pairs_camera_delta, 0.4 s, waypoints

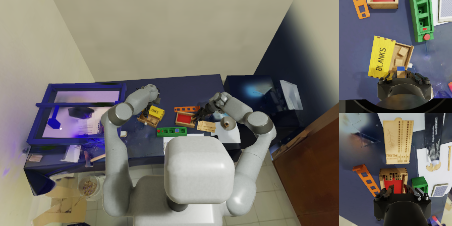R 177 44 1439, -50 39 78, -18 83 -53, 34. L -168 17 1440, -14 48 87, -18 85 -50, 27. Camera 1347, -1 -50 -86

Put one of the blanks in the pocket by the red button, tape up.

R: position x=+0 y=+0 z=+0 grip=-1 | L: position x=+56 y=+33 z=-31 rotation rx=-5.6 ry=+21.4 rz=-20.4 grip=-27
